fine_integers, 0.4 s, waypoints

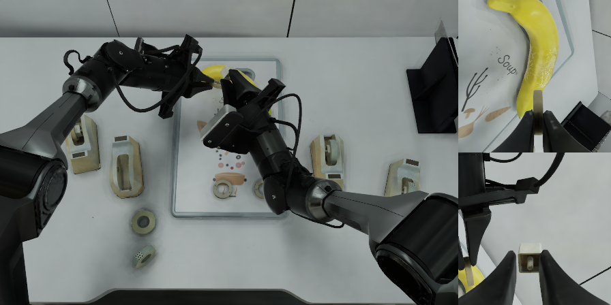R 441 2 204, 92 39 -6, 29 -57 77, 17. L 493 54 119, 32 -64 -69, 68 -35 64, 6. Camera 5 1 875, 41 1 -91, 1 -100 0
44067,244,20410,16634,12406,18994,1673,49252,5427,11861,20891,10500,-44,648

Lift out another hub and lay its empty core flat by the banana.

44060,235,20426,16634,12406,18994,0,48284,3832,6271,22835,6341,2642,0
